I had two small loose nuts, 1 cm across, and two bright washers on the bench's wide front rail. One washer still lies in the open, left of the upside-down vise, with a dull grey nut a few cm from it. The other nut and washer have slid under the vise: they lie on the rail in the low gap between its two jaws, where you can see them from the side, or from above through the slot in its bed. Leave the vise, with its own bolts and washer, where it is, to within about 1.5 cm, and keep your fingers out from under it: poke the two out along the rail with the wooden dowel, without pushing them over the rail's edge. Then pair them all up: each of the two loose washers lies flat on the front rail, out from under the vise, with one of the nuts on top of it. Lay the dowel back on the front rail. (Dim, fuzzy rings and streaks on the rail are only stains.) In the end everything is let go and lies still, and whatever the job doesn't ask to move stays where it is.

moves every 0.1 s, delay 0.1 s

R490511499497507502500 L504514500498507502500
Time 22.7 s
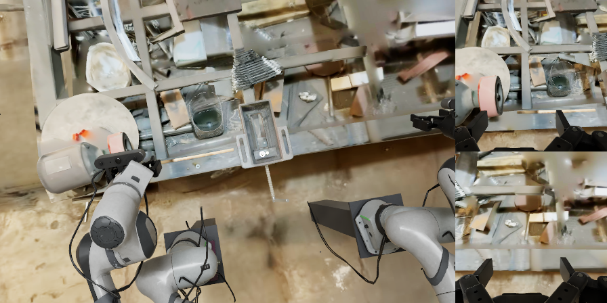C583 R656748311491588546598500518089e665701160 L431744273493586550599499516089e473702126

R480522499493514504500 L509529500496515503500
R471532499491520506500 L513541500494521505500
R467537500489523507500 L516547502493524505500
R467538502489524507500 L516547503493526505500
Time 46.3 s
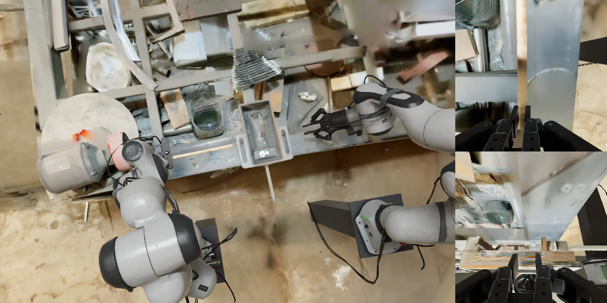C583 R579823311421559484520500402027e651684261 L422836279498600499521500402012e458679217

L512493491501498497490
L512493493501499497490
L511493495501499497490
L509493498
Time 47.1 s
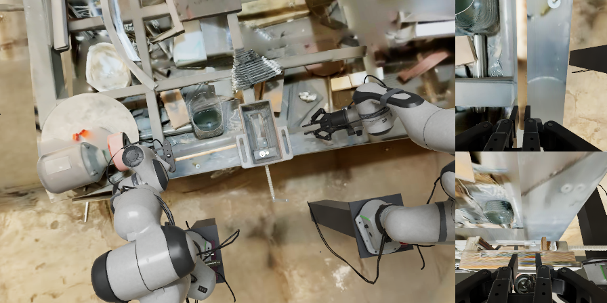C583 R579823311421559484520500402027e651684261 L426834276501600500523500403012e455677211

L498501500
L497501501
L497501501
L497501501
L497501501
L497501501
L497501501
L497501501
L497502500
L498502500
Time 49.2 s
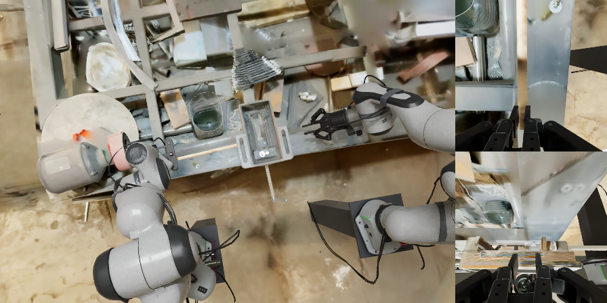C583 R579823311421559484520500402027e651684261 L429834277500600499523499403012e456677212

L534496507
L530496505
L522496503
L520496501501500499490
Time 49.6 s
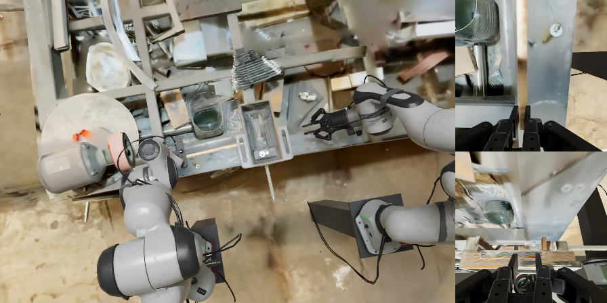C583 R579823311421559484520500402027e651684261 L437834279498600499523499403012e458677212

L518495501
L519495500
L520495500
L520496500
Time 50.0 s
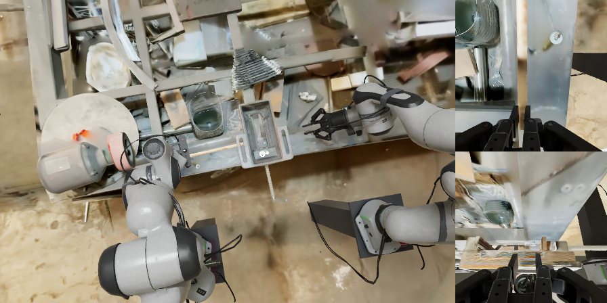C583 R579823311421559484520500402027e651684261 L439834280497600498523499403012e459677212

L521496499
L518496498
L515496498
L513496497
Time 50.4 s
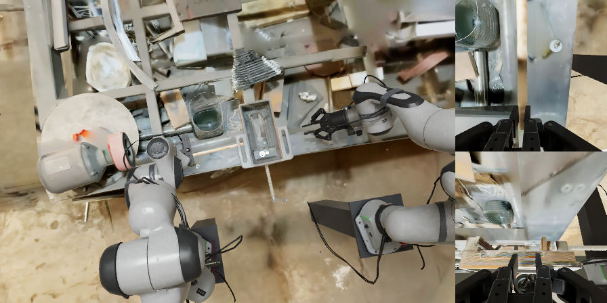C583 R579823311421559484520500402027e651684261 L442834281497600499523499403012e459677212

L511496497
L511496497
L511496497
L510496497
L507497497
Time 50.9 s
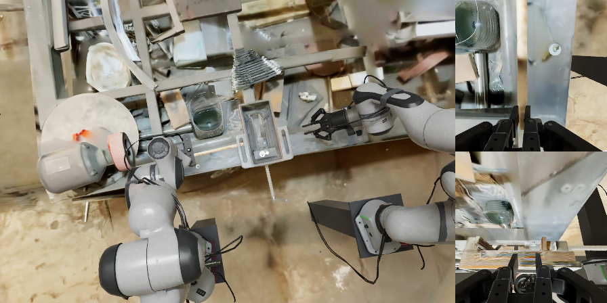C583 R579823311421559484520500402027e651684261 L443833281498600499523499403012e459677211

L504498498
hold
hold
hold
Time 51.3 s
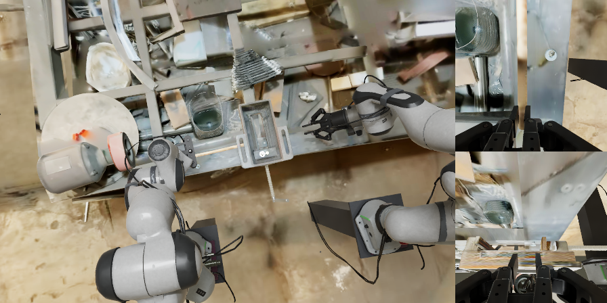C583 R579823311421559484520500402027e651684261 L445833280500600500523500403012e458676209

L498501501
L498501501
L498501501
L498501501
L498501501
L498501501
L498501501
L498501501
L498501501
L498501501
L498501501
L498501501
L498501501
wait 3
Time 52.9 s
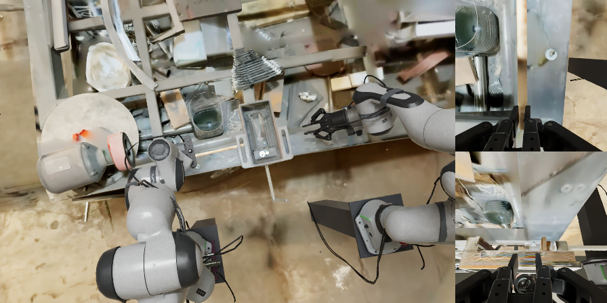C583 R579823311421559484520500402027e651684261 L445833280499600499523499403012e458676209

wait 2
L504501502500501501490
L508501505
L512502508500503501490
L515503509500504501490
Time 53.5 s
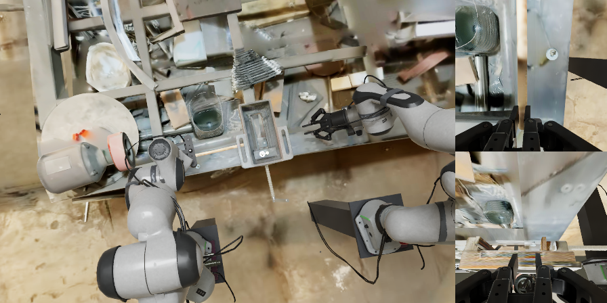C583 R579823311421559484520500402027e651684261 L445833281499600499522500403012e458676210

L517504510500504500490
L517505510500503500490
L513504507
L509503505
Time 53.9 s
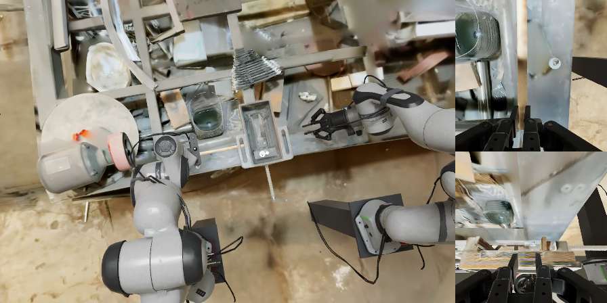C583 R579823311421559484520500402027e651684261 L449833283498600499519500402012e461677212

L506503503500501500490
L506502502500500501490
L507502501500500502490
L507502501500500503490
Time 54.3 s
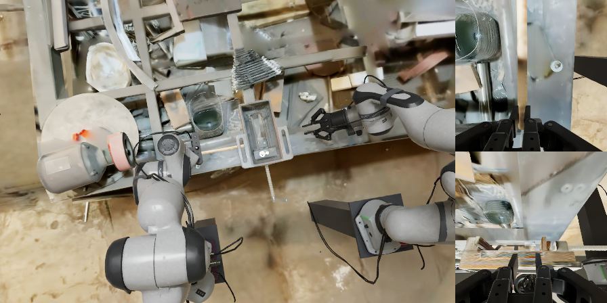C583 R579823311421559484520500402027e651684261 L450834284497600499518500402012e462677213

L505501501
L503501501
hold
hold
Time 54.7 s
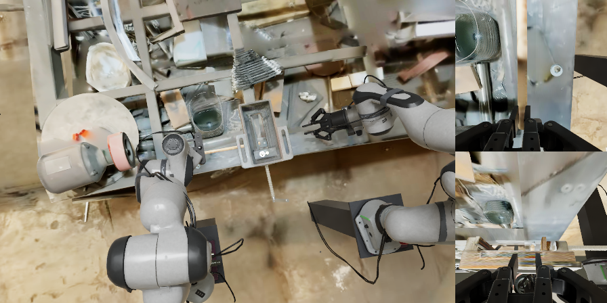C583 R579823311421559484520500402027e651684261 L452834284495600499518500402012e463677213

hold
hold
hold
hold
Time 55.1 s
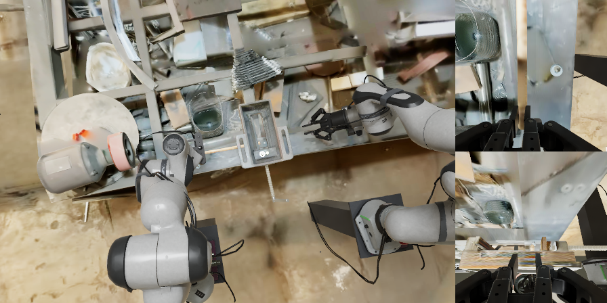C583 R579823311421559484520500402027e651684261 L452834284495600499518500402012e463677213

L504500501
L508500502500500502490
L514501503
L519501504499500503490
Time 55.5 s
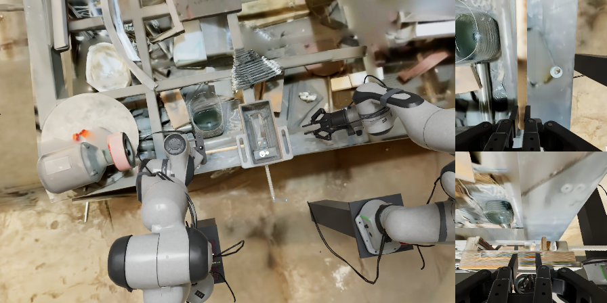C583 R579823311421559484520500402027e651684261 L453834284494600499518500402012e463678214

L523501505
L526501505
L529502505
L530502504498500501490
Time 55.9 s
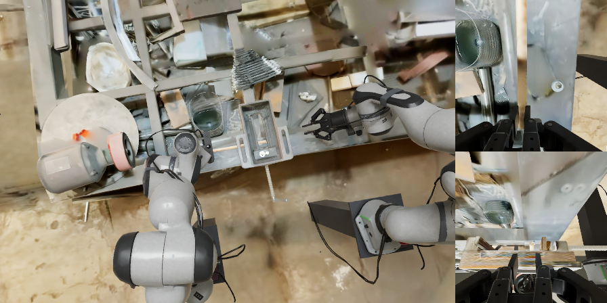C583 R579823311421559484520500402027e651684261 L459835286492600500518501402012e466678214

L531501504
L532501503498500501490
L532501503
L532501503498499501490
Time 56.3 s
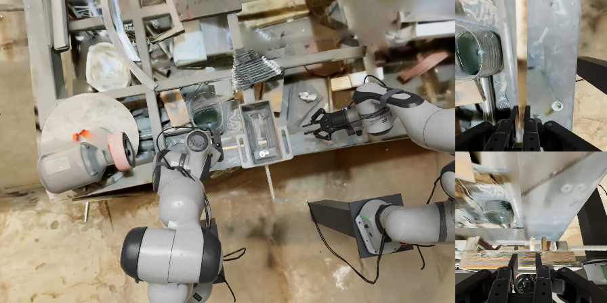C583 R579823311421559484520500402027e651684261 L467835288490600500518501402012e469679215

L531501503
L531501504498499501490
L531501504
L532502504498499501490
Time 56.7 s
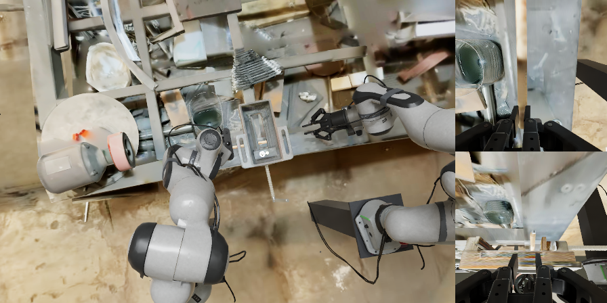C583 R579823311421559484520500402027e651684261 L476835289489599500518502402011e473680216

L532502503
L532502503497499501490
L532502503497499501490
L533502503497499501490
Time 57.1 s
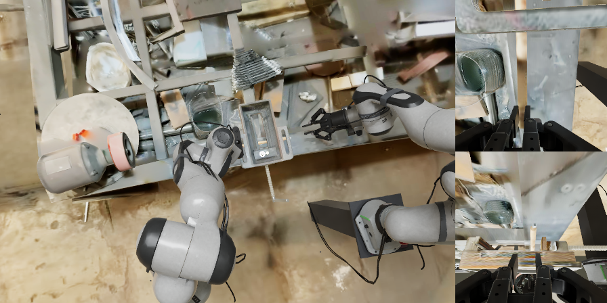C583 R579823311421559484520500402027e651684261 L485835291487599500517502402011e477681217

L531502502
L529502501
L525502500
L518501499497498500490
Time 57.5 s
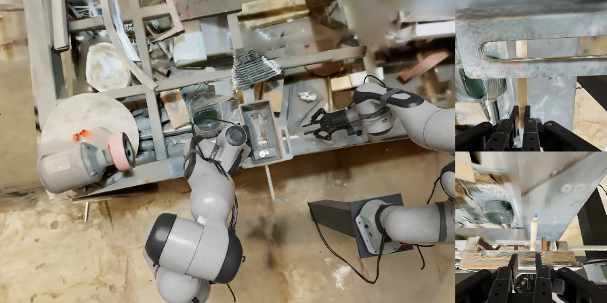C583 R579823311421559484520500402027e651684261 L493836293486599500517502401011e481682218

L515501498497498499490
L514501498497498499490
L514500498497499499490
L515500497497499499490
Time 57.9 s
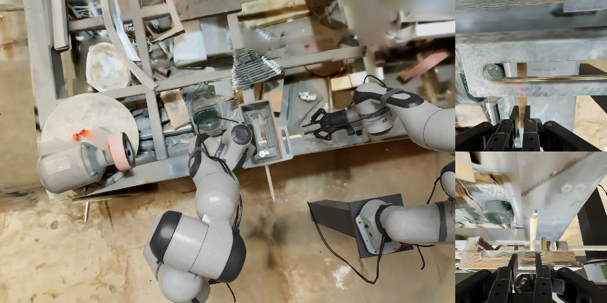C583 R579823311421559484520500402027e651684261 L496836293485599500517502401011e483683219

L516500497498498499490
L516501497498498499490
L513501496497498499490
L509501496497499499490
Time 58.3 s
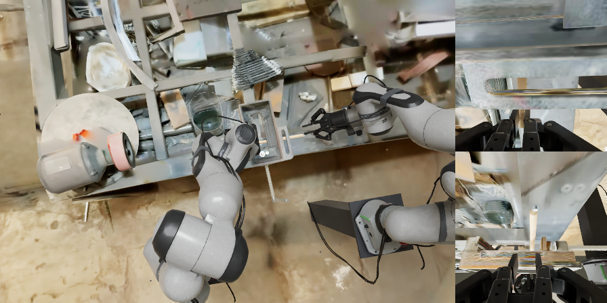C583 R579823311421559484520500402027e651684261 L499836294484599500517503401011e484684219

L507500496497499498490
L506500495497498498490
L505500495497498498490
L505500495497498498490
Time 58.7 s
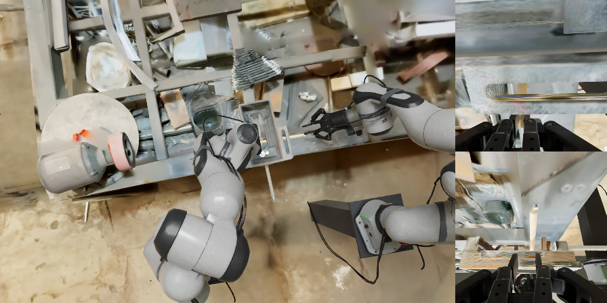C583 R579823311421559484520500402027e651684261 L499836294484599499517502401011e485684220

L505499496
L503499498
hold
L498499500
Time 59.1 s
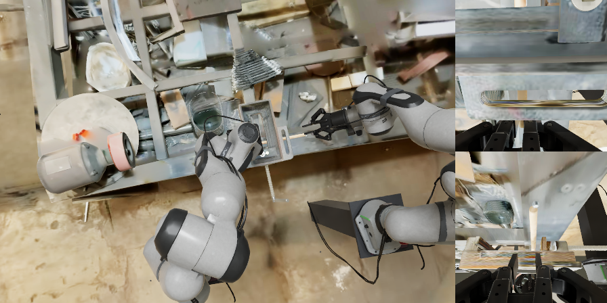C583 R579823311421559484520500402027e651684261 L501836293485599497519500402011e485684220

L498499500
hold
hold
hold
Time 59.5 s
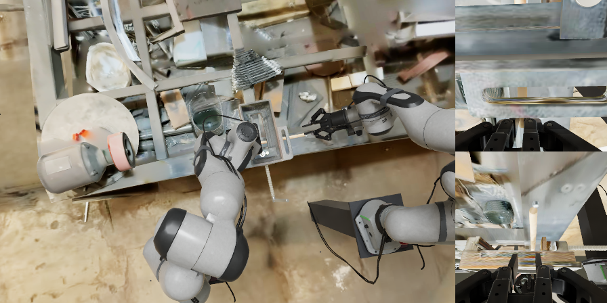C583 R579823311421559484520500402027e651684261 L500836293485599497519500402011e484684220

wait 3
L491500499501500498490
L481500499501500495490
L467500500501501495490
L456499500502501496490
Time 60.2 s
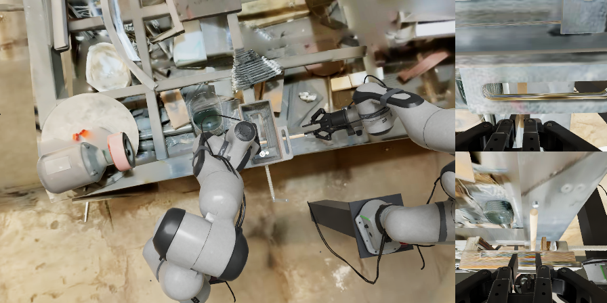C583 R579823311421559484520500402027e651684261 L498837293487599496518498402011e483684220

L462498499502501497490
L462497498503501498490
L460497499503502498490
L466497499503502499490
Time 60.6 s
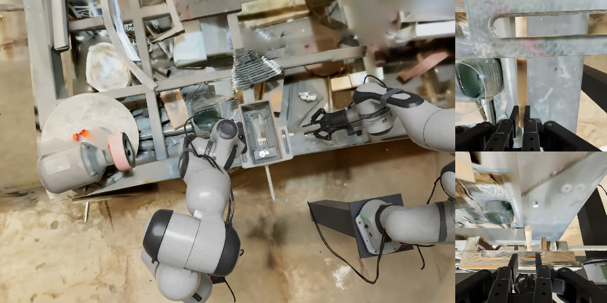C583 R579823311421559484520500402027e651684261 L486837294489599495518497402011e479683221

L461497499503502499490
L457497499503502499490
L463497499503502500490
L459497497503502500490
